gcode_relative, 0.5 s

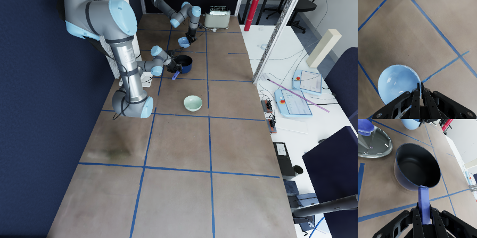R 356 -6 67, 52 28 -81, 85 -18 49, 28. L 432 413 79, -13 10 -99, 77 -62 -16, 7. Camera 427 -1131 987, -4 58 -82, 100 6 -1

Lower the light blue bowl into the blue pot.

T1 G91 G1 X0.0 Y0.0 Z0.0 A0.0 B0.0 C0.0 S0.0
T2 G91 G1 X-4.6 Y-111.8 Z40.8 A-2.0 B-2.7 C0.1 S0.3
